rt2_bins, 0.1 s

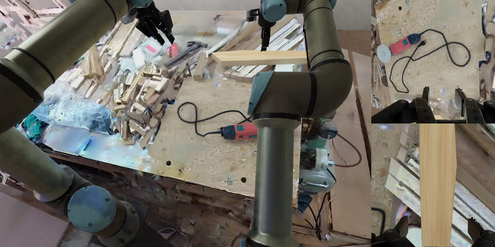R 886 -79 158, 15 2 -99, 98 12 15, 88. L 553 241 382, 9 -36 -93, 12 93 -35, 40. Camera -75 -83 810, 54 28 -79, 28 -95 -15

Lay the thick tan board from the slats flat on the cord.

0 129 128 117 128 128 128 1 128 128 128 128 128 128 139
